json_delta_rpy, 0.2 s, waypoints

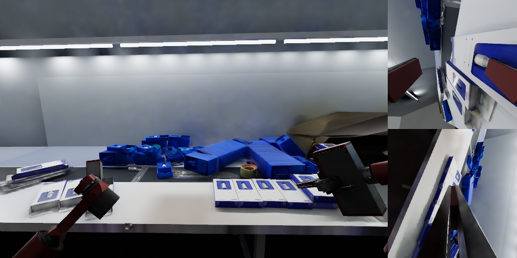R 558 -314 176, 71 50 -50, 41 29 87, 0. L 780 385 83, 85 33 -41, -38 -15 -91, 91. Base. Camera 70 0 432, 98 -1 -18, -1 -100 -1

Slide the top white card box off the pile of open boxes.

{"right": {"position": {"x": 0.0, "y": -0.2, "z": 0.0}}, "left": {"position": {"x": -5.4, "y": -2.3, "z": 0.0}, "rotation": {"roll": 0.1, "pitch": 0.1, "yaw": 0.0}, "grip": 1.00}}
